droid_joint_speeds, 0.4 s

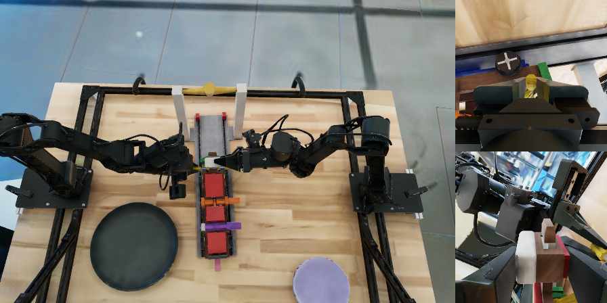R joints -13 113 36 78 -17 61, 53 12 151, -7 100 1, 45 4 -89, 37. L joints 13 89 35 9 -6 9, 58 86 70, 18 -69 -70, 98 8 17, 13. Camera -307 -1 1037, 40 -1 -92, 1 -100 2

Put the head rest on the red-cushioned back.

[0.00, -0.01, 0.00, -0.02, 0.00, -0.01, 0.38, 0.00, 0.00, 0.00, 0.00, 0.00, 0.00, 1.00]
